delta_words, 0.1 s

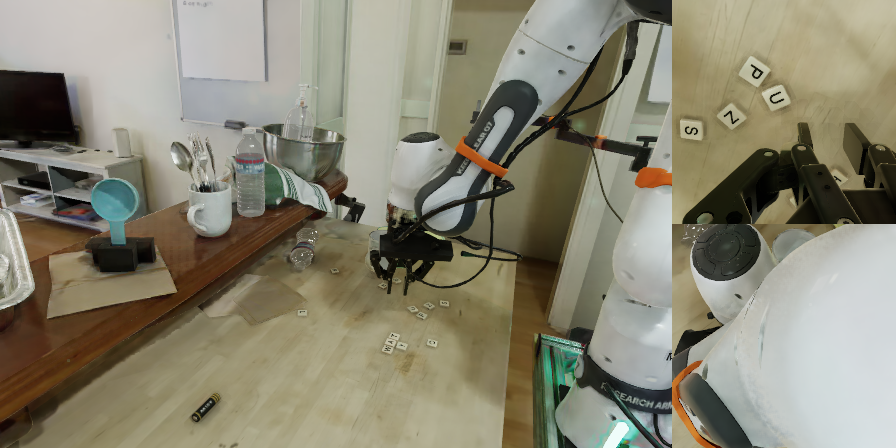R 157 474 795, 0 99 14, -100 0 6, 31. Camera 518, 2 38 92, 100 -5 0

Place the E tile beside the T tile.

R right 4 away 39 tipaway 2 ccw 9 close 1
